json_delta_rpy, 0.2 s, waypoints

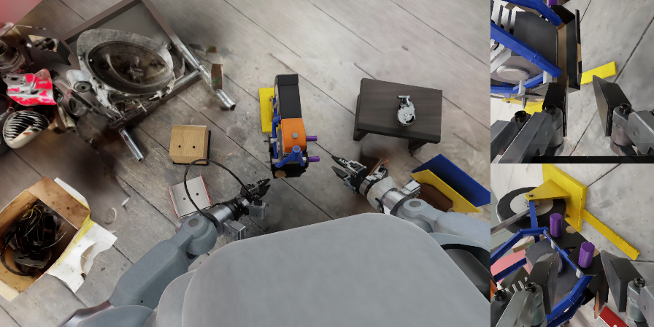R 293 -293 176, 73 37 -57, -61 -2 -79, 39. L 278 -78 159, 41 -75 -52, -70 12 -71, 22. Camera 102 32 1203, 24 -5 -97, -22 -98 0

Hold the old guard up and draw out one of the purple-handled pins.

{"right": {"position": {"x": -6.3, "y": 12.6, "z": -4.6}, "rotation": {"roll": 3.1, "pitch": 0.5, "yaw": -1.4}, "grip": 0.34}, "left": {"position": {"x": 0.1, "y": 0.1, "z": 0.0}, "grip": 0.22}}
